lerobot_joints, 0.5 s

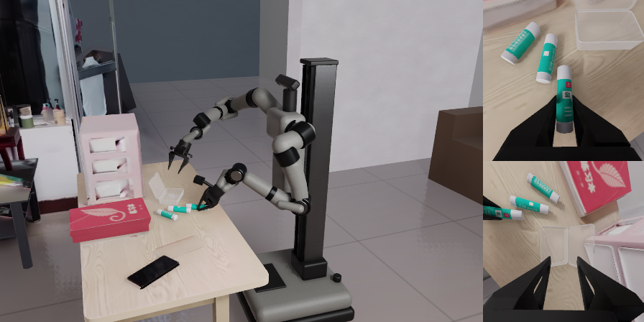R joints -45 61 -46 -132 23 59 -25, 515 -132 141, 47 24 -85, 85 -36 37, 44. L joints 22 15 -32 -147 0 77 9, 431 15 13, 64 -28 -72, -40 -92 0, 24. Torso joints 391. Base. Camera 721 1642 824, -26 -90 -34, -96 28 0
{"right_j1.pos": -45.3, "right_j2.pos": 61.4, "right_j3.pos": -46.3, "right_j4.pos": -132.1, "right_j5.pos": 22.6, "right_j6.pos": 59.3, "right_j7.pos": -25.0, "right_grip.pos": 49, "left_j1.pos": 21.7, "left_j2.pos": 14.9, "left_j3.pos": -31.6, "left_j4.pos": -147.0, "left_j5.pos": 0.2, "left_j6.pos": 76.8, "left_j7.pos": 9.3, "left_grip.pos": 27, "t1.pos": 391.4, "forward.pos": 0.0, "left.pos": 0.0, "turn_left.pos": 0.0}

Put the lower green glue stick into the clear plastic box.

{"right_j1.pos": -45.6, "right_j2.pos": 61.4, "right_j3.pos": -46.4, "right_j4.pos": -131.9, "right_j5.pos": 22.9, "right_j6.pos": 59.2, "right_j7.pos": -24.7, "right_grip.pos": 50, "left_j1.pos": 21.0, "left_j2.pos": 14.0, "left_j3.pos": -31.7, "left_j4.pos": -148.6, "left_j5.pos": 0.6, "left_j6.pos": 80.2, "left_j7.pos": 9.6, "left_grip.pos": 13, "t1.pos": 391.4, "forward.pos": -0.1, "left.pos": 0.0, "turn_left.pos": 0.0}
